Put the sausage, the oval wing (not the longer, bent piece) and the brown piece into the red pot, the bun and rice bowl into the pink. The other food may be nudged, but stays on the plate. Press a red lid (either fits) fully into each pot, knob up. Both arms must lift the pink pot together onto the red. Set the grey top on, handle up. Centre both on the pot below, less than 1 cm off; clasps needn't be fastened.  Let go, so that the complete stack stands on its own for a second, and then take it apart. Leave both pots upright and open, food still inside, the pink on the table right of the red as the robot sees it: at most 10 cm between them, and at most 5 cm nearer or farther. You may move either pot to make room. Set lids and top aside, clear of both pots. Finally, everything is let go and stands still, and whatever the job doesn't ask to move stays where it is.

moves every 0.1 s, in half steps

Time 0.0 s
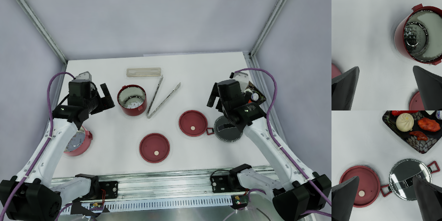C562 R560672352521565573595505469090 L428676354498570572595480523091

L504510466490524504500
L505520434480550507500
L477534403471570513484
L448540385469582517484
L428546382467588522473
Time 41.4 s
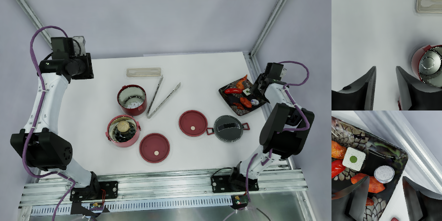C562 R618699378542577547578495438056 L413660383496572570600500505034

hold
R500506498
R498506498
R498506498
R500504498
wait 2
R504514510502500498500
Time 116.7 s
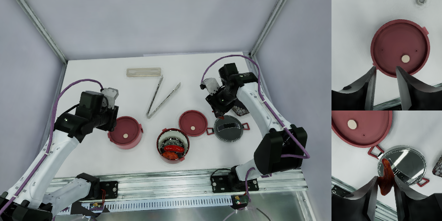C562 R553686344480597515573505569027 L441679334518581556595500469034

R367454389502516494490
R371456394502518496490
R367458401504518498490
R358456413510516504490
R350470424514512509490
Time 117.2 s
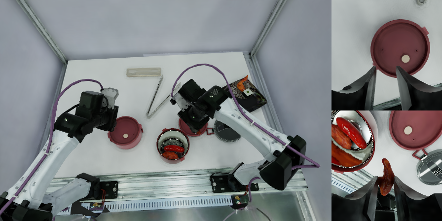C562 R524679323482597516569501572027 L441679334518581556595500469034

R345494428511506513490
R381538446506506508490
R410564466506508508490
R446576491507512510490
R470584503508510508490
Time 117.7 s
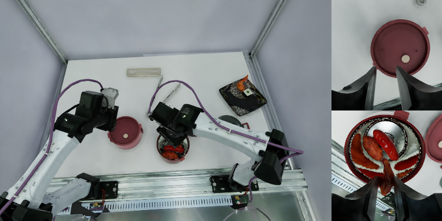C562 R507688312482597516568501573027 L441679334518581556595500469034

R482586507508508508490
R484586505506506508490
R488578501506504506490
R488568501504504506490
R488548501506502506490
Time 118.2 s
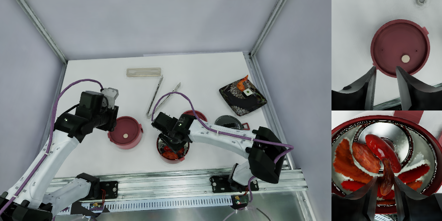C562 R509703312485598515569500572027 L441679334518581556595500469034

R488536499506502506490
R488520499506502506514
R488512499504502506513
R490508500504502504512
R492508500504502504500
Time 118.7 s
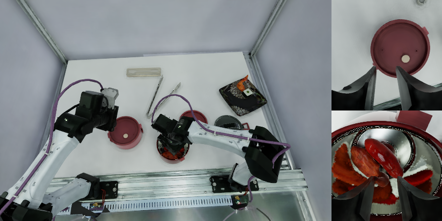C562 R508706312484598515569500572039 L441679334518581556595500469034

R494508500
R494506500504502504500
R494504500
R496502500
R496498500
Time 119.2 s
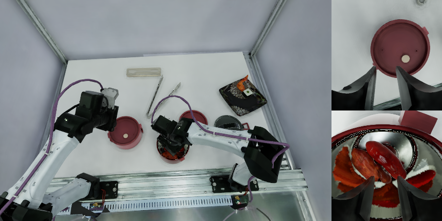C562 R507707312483597517570500572039 L441679334518581556595500469034

hold
hold
R500496500
hold
hold
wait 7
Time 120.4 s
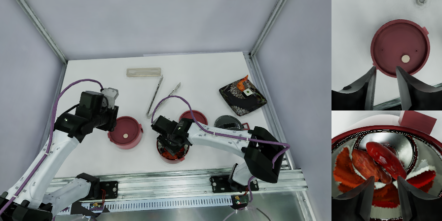C562 R507707312483597517570500571039 L441679334518581556595500469034

hold
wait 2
R521476489494500490500
R541452478491500482500
R529408485493498488500
R506374496498494498500
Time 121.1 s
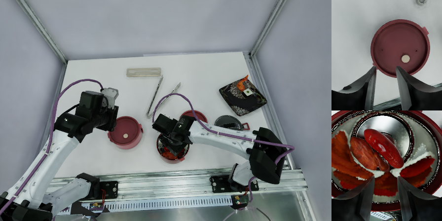C562 R510700310487598515570499571039 L441679334518581556595500469034

R491370512504482508500
R491384518506468510500
R526418545506458510500
R550438573507450514500
R573460610513450521500
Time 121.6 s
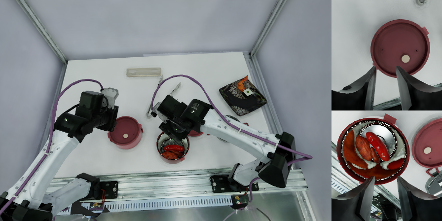C562 R512680320475595519558499581039 L441679334518581556595500469034

R572470626519448527500
R560512619523446529500
R547552612523444527500
R534600580517448523500
R521620559513452523500
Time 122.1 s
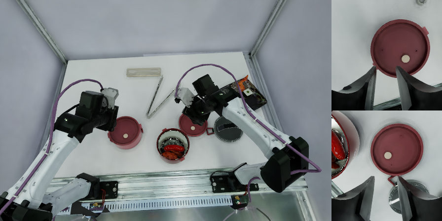C562 R530688339462590521543497590039 L441679334518581556595500469034

R504620532507460520500
R495608520503470518500
R485582513499478514500
R484562507497484512500
R482536509497490512500
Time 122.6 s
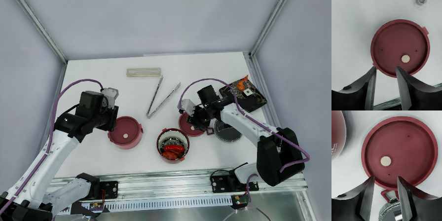C562 R533705340457589515531499595039 L441679334518581556595500469034

R484520507499492512500
R484514505498494510500
R486514503496494510500
R488512499496496508500
R490514500494496508500
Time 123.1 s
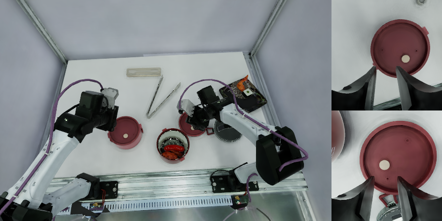C562 R532706341455588515529498596039 L441679334518581556595500469034

R490512498496496508500
R494510498496498506500
R498504500
hold
hold
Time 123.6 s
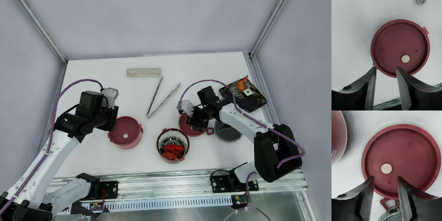C562 R531708340452587513528501596039 L441679334518581556595500469034

hold
hold
R496514508504500500500
R489530515
R493542512
R498546504500502498500
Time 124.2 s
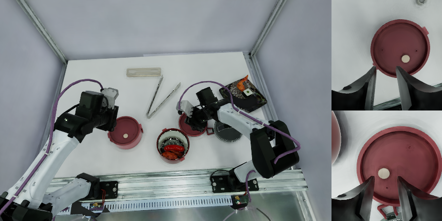C562 R530712342452587513528501596039 L441679334518581556595500469034

R502532498
R500518500502502498500
R500508502
R500506502
R502506500
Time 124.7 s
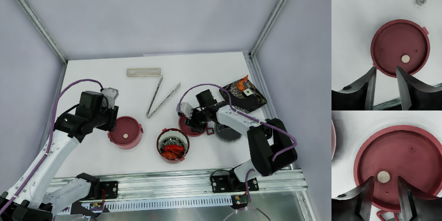C562 R530715342452587513528501596039 L441679334518581556595500469034

R502506498
R502506496
R502506496
R502504496
R502502498
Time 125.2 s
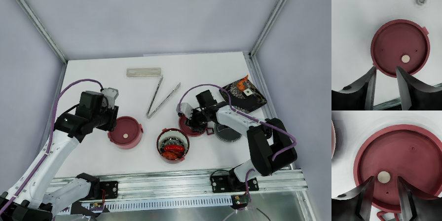C562 R530716342452587513528501596039 L441679334518581556595500469034

hold
hold
hold
hold
R502500500498500500461
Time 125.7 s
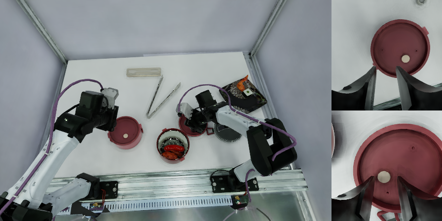C562 R531716342453587514529501596032 L441679334518581556595500469034

R500500500498500500461
R500500500498500500475
R502504496
R502504496
R502504496
R502504496
R502504496
R502504496
R502502498
R502504498
R502504496
R502504496
R502504496
R507506486494500498538
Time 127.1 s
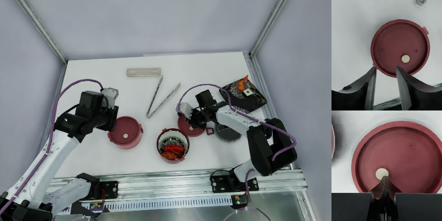C562 R530715342453587514529500596003 L441679334518581556595500469034

R513508477488500495538
R509486480490500496531
R504460490496500498500
R498440508506500502500
R491430522512498507500
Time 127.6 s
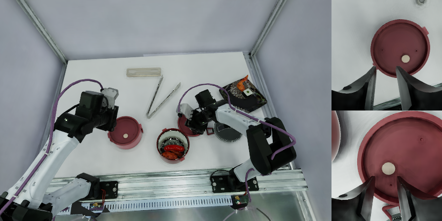C562 R532715339456589508529506596037 L441679334518581556595500469034

R491438522514498507500
R491448518512498507500
R493460514510498506500
R493464514510498506500
R493464516512498507500
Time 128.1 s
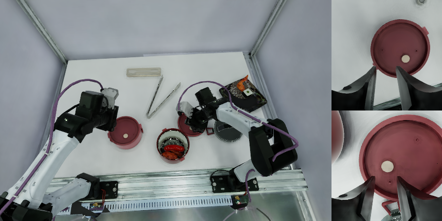C562 R532712339456589508529505596037 L441679334518581556595500469034

R493464518512498507500
R493466516512500507500
R495476512510500506500
R498490504
hold
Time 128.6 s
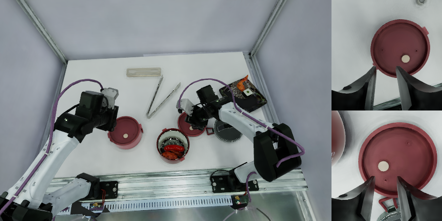C562 R531707341453587514529501596037 L441679334518581556595500469034

R498506498
R496506498
R498506498
R498506498
R498506500
R498506498
R500506498
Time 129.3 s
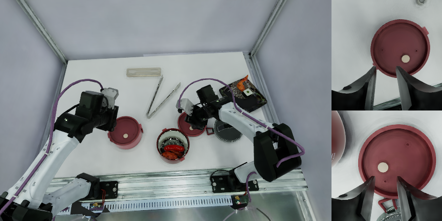C562 R530707342452587514528500596037 L441679334518581556595500469034

R500506496
R502506496
R502506498
R502504498
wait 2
R492518506502500500500
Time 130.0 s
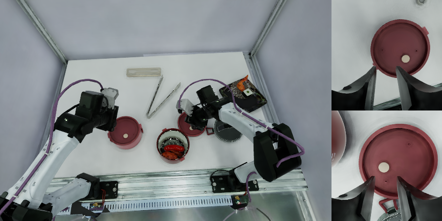C562 R530707341452587514528501596037 L441679334518581556595500469034

R483534511504500500500
R486548505
R490548500500500498500
R492532498
R492518502500502498500
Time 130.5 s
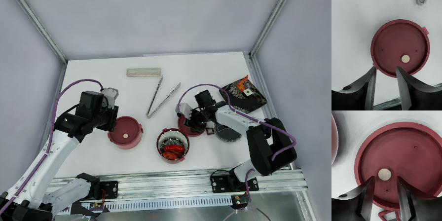C562 R530716341452587512527501596037 L441679334518581556595500469034

R494508504
R496504502
R496502500
hold
hold
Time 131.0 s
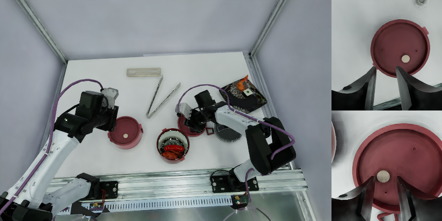C562 R529716342452587513528501596037 L441679334518581556595500469034

hold
hold
hold
R504502504502502498462
R504500504502502498462
